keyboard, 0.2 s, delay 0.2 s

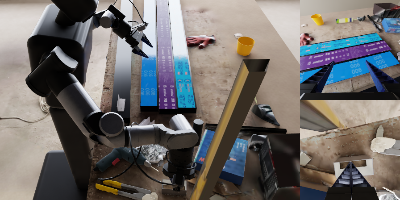R 103 1023 556, -5 95 -30, -99 0 16, 3. L -3 869 1296, 79 58 -19, -23 -1 -97, 103. Camera 1044, 0 69 72, 100 0 0

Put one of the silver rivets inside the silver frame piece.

R> f1 z15
